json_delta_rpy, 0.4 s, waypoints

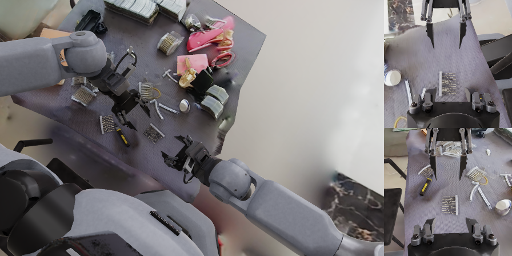R 272 151 66, 6 70 -71, 100 -8 0, 60. L 277 259 81, -6 -44 -90, -99 10 1, 57. Camera 148 -28 970, 22 16 -96, 59 -80 0

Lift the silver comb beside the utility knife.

{"right": {"position": {"x": 2.0, "y": 27.6, "z": -20.8}, "rotation": {"roll": 0.0, "pitch": 0.1, "yaw": 0.0}, "grip": 0.66}, "left": {"position": {"x": 7.2, "y": 20.2, "z": 14.5}, "rotation": {"roll": -2.0, "pitch": -0.3, "yaw": 0.9}, "grip": 0.64}}
